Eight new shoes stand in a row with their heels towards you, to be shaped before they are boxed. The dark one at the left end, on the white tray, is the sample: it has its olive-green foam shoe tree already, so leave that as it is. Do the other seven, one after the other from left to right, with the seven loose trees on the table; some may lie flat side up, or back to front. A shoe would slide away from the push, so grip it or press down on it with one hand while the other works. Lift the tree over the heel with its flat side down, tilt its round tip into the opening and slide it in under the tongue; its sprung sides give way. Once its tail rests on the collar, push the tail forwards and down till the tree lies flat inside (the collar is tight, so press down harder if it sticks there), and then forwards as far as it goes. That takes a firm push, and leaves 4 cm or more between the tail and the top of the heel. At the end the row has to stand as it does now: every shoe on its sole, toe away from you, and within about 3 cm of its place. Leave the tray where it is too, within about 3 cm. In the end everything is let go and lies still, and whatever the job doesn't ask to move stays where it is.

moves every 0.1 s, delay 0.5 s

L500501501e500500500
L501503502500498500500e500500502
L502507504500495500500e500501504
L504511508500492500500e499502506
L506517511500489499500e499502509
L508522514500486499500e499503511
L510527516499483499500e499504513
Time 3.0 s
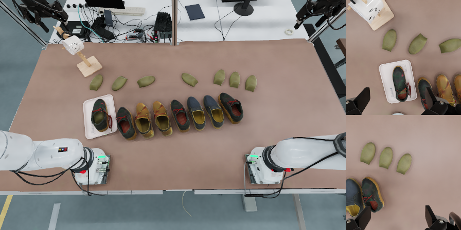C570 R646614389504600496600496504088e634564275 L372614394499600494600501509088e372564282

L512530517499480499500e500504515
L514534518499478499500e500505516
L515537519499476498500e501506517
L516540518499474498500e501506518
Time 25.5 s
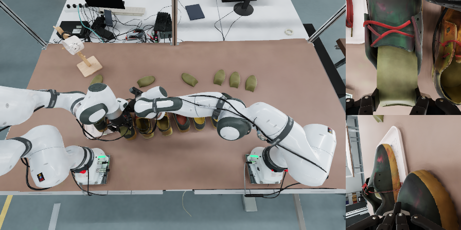C570 R410715338417555492555583499000e562642297 L423710302503596474595505530054e356564264

R504512496 L495500505501502499525
R504512496 L495500505501502499521
R504512496 L496500504501502499507
R504512496 L497500502
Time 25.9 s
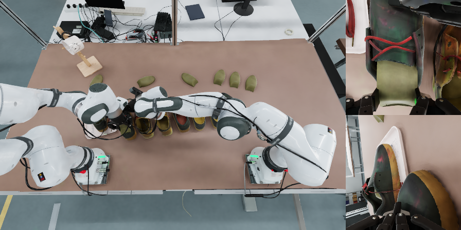C570 R410715338417554492555584499000e562642297 L422712305502597477595506530054e359563266

R504512496
R504512496
R504512496 L500500498
R504512496
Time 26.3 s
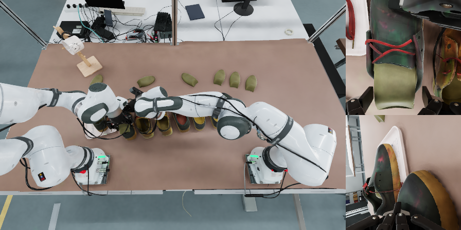C570 R410715338416554492554584500000e562643297 L421712306502597477595505530080e360563266

R504512496
R504512496
R504512496 L500494495500499502500
R504512496 L500488492501500503500
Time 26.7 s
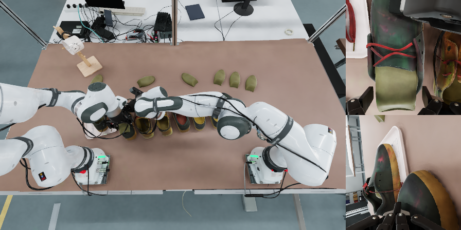C570 R410715338416554492554584500000e562643297 L421712307502597477596505529080e360563266

R504512496 L502483486502500506500
R504512496 L503479482503500507500
R504512496 L504477482503499507500
R504512496 L503478484503499506500
R504512496 L502482488502499505500
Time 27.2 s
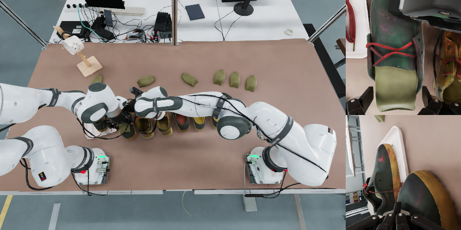C570 R410715338416554492554584500000e562643297 L421712307501598478596505528080e360563265

R504512496 L501485489502499504500
R504512496 L501488489502499504500
R504512496 L502488489502499505500
R504512496 L502488488502499505500
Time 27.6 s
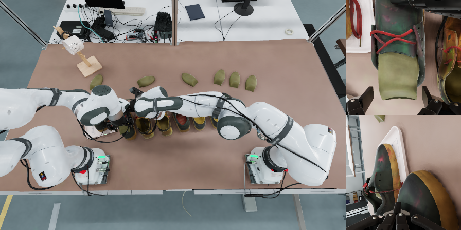C570 R410715338416554492554584500000e562643297 L421709303494598481596511526080e358563261

R504512496 L503488488502499505500
R504512496 L504488490501499504500
R504512496 L504489492501499502460
R504512496 L504490494500498501460
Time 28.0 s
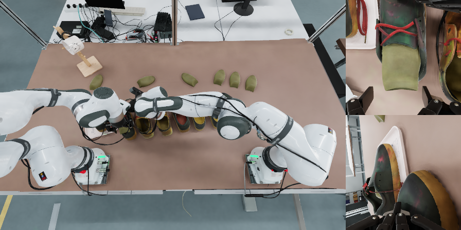C570 R410715338416554492554584500000e562643297 L422706300489598483596515525080e355564258

R504512496 L504491495500498501460
R504512496 L503491495500498501460
R504512496 L503491495500499501460
R504512496 L504492496500499500460
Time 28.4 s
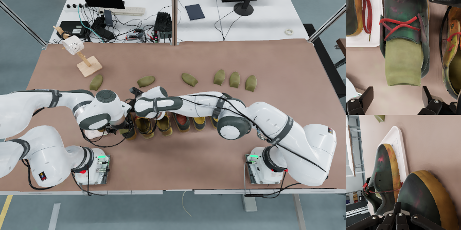C570 R410715338416554492554584500000e562643297 L421705298485598485595518525080e355564257

R504512496 L503494497500499500474
R504512496 L501497499500500500490
R504512496
R504512496
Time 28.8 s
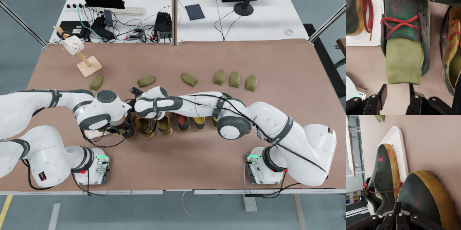C570 R410715338416554492554584500000e562643297 L421705298485598485595519526039e355564257

R504512496 L499502500
R504512496 L500502500
R504512496 L500502500
R504512496 L500502500
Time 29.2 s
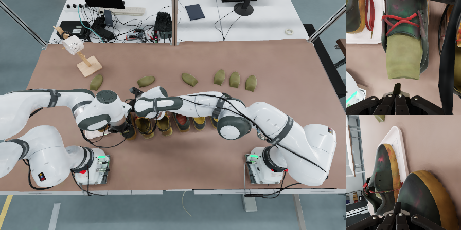C570 R410715338416554492554584500000e562643297 L422703297484598486595519526000e353565256

R504512496 L500502500
R504512496
R504512496 L500502500
R504512496 L500502500
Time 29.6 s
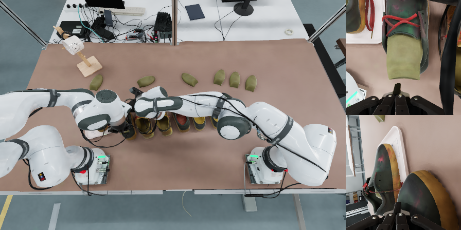C570 R410715338416554492554584500000e562643297 L422702297485598485595519527000e352565256

R504512496 L500502500
R504512496 L499502500
R504512496
R504512496
R504512496
R504512496
R504512496
R504512496
R504512496
R504512496
R504512496 L501504503
R504512496 L500509505501499500500
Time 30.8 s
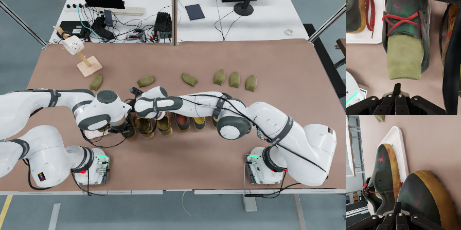C570 R410715338416554492554584500000e562643297 L422703296484598485594520526000e353564256

R504512496 L499515508502499500500
R504512496 L497520510503499501500
R504512496 L495521512503498502500
R504512496 L493521514503498502500
R504512496 L492519516503497502500
R504512496 L492517518504497502500
R504512496 L491514522504497502500
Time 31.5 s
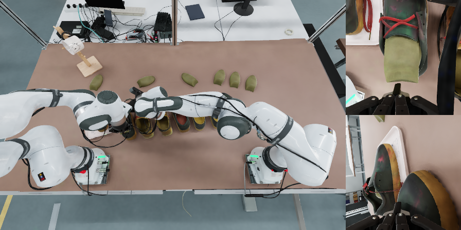C570 R410715338416554492554584500000e562643297 L423705298485598487595518526000e355564258

R504512496 L491511524504497502500
R504512496 L492511520504497502500
R504512496 L494512516504497502500
R504512496 L497515508504497502500
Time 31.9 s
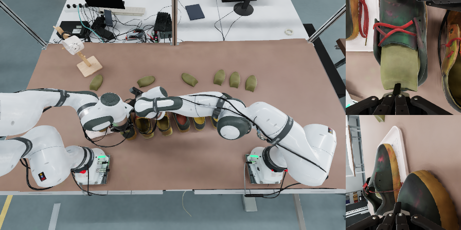C570 R410715338416554492554584500000e562643297 L422710300484598489595519526000e361563261

R504512496 L499518503504497502500
R504512496 L499519500504497502500
R504512496 L499518498504497502500
R504512496 L497511504503497502500
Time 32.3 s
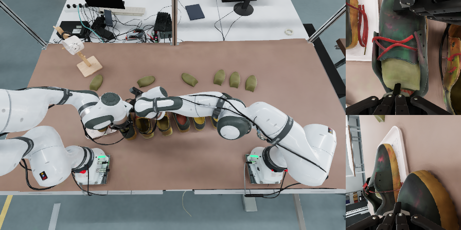C570 R410715338416554492554584500000e562643297 L420713305483598492595519526000e365562263

R504512496 L494505510503497502500
R504512496 L493500516503497501500
R504512496 L491497519503497501500
R504512496 L492497518503497501500
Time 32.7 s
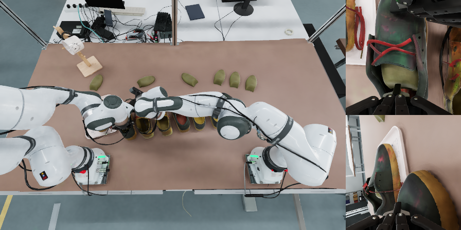C570 R410715338416554492554584500000e562643297 L420718306482598495594519527000e370562266

R504512496 L493496517503497501500
R504512496 L494496515502497501500
R504512496 L494496515502497501500
R504512496 L495496514502497501500
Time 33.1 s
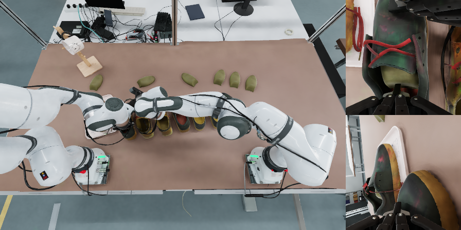C570 R410715338416554492554584500000e562643297 L419720307481598497594519527000e373562268

R504512496 L494496514502498501500
R504512496 L493495515
R504512496 L493495514
R504512496 L494496512501497501500
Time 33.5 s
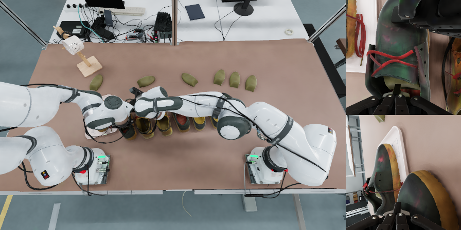C570 R410715338416554492554584500000e562643297 L418719310481598498594519528000e373562268

R504512496 L494496511
R504512496 L494496511
R504512496 L494496510
R504512496 L494496510
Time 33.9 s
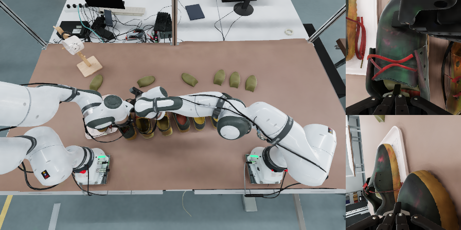C570 R410715338416554492554584500000e562643297 L418719311481598499594519528000e372562268

R504512496 L495497508
R504512496 L496498506
R504512496 L496498504
R504512496 L496498504
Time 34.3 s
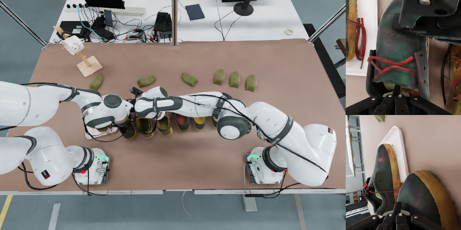C570 R410715338416554492554584500000e562643297 L418719312481598499594519529000e372562268

R504512496 L496498504
R504512496 L496498504
R504512496 L496498504
R504512496 L497498504
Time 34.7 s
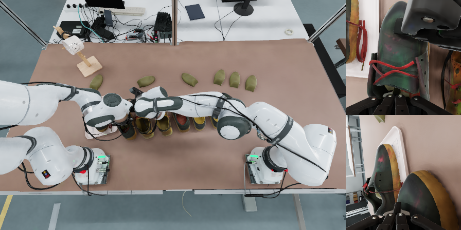C570 R410715338416554492554584500000e562643297 L417718313481598499594519530000e372562268

R504512496 L497498504
R504512496 L497498504
R504512496 L497498503
R504512496 L497498503
R504512496 L498498501
R504512496 L499497499
R504510496 L502490494
R504507496 L505483489
R509496497 L505463488498499500500
R514484498 L507444486497499498500
R533470502499498498500 L502435492496500496500
R550456507498496496500 L497433498496501494500
R569452511496491491500 L482449513497503493500
R582452513494487486500 L470465526498504492500
R592462512492483481500 L458487539500508492540
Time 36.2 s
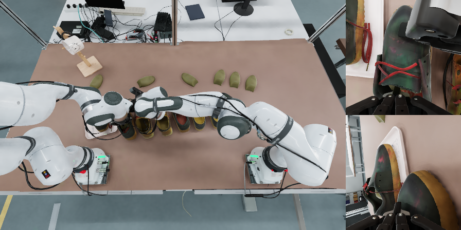C570 R410715338416554492554584500000e562641298 L416714314477597499593522530000e369562265

R598473513491482478500 L451502548502511494540
R585481511493485479500 L452512552503513494540
R568485508495488482500 L455518553504515494540
R542488503497494488500 L456522554504515494540
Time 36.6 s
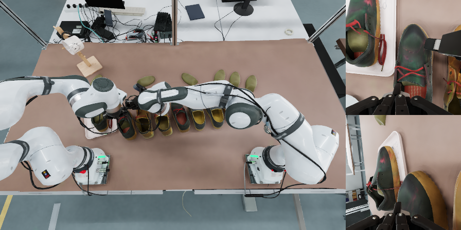C570 R418710340417555490555583500000e567631304 L413698318477597498593522530000e355564255

R522490499499498492500 L456524557504516495540
R510491498500500495500 L456523560505515496537
R507491499500500496500 L455522564505515497524
R506489501501500496500 L455522566505515497511
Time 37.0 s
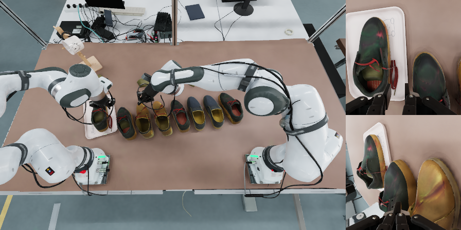C570 R442702344431565469567574505000e580611311 L397695334483599501596516522026e350566251

R505487502501501497500 L454522567505516498500
R504487503501501497500 L466520557504513498500
R504490502 L477517548503510499500
R504495500 L487514542503508499500
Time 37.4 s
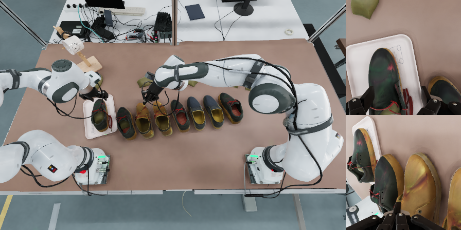C570 R450702344438569463572569507000e583607311 L379700353492599509599507507082e354564259

R502500499 L492512539503508499500
R501504499 L490512538503508499500
R500504500 L486513537504508500500
R499503501 L484514538504507500500
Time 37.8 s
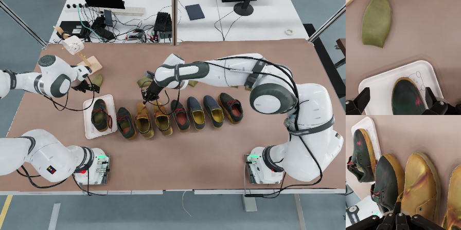C570 R451700345439570464573567507000e584606311 L361706371498599515600503494088e360564274

R498501501 L484516537503507500500
R497500501 L482529539503507499500
R497500501 L482542540502507498500
R497500501 L489546533501505498500
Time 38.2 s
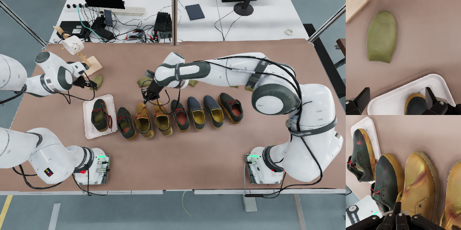C570 R452698345440571464575566507000e584604310 L356708379502599517599501487088e369565285

R497500501 L496546526500503498500
R497500501 L506534518
R497500501 L514520513
R497500501 L518509509501500497500
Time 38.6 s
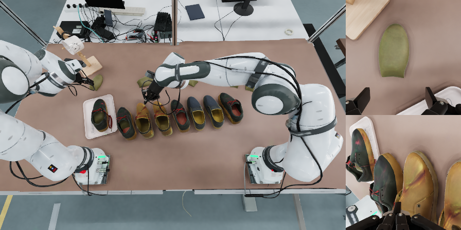C570 R453699344440572464575566507000e584604310 L346712391503598522598502478088e378571298

R497500501 L520503506502500497500
R497500501 L520501504502499496500
R497500501 L520502502501499496500
R498500501 L517502501501500497500
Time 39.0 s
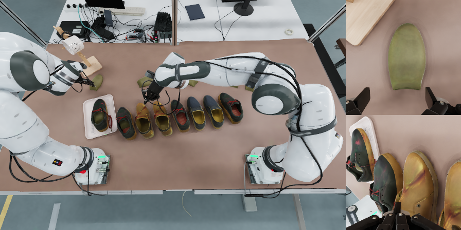C570 R453699344440572464575566507000e584604310 L339723397503598521597503475088e379579312

R498500501 L512501501
R498500501 L506499500
R498501501 L502499500
R498501501
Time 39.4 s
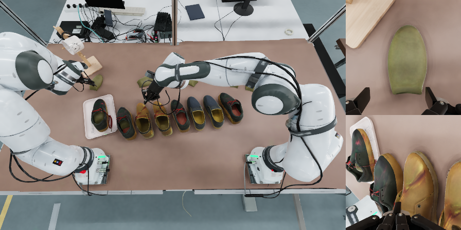C570 R452699345440572464575566507000e584604310 L340725398503598521597502475088e380580314

hold
hold
hold
hold
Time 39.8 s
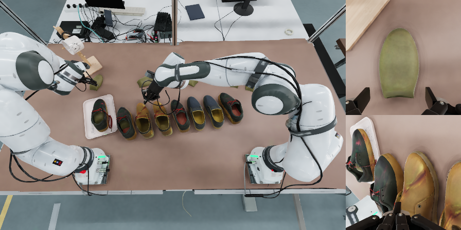C570 R452699345440572464575566507000e584604310 L344725399506597522597500475088e380580314

hold
hold
hold
hold
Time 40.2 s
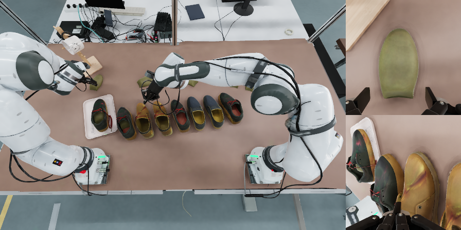C570 R452699345440571464574566507000e584605310 L344725399506597522597500475088e380580314

hold
L500504498
L500508497
L500518499
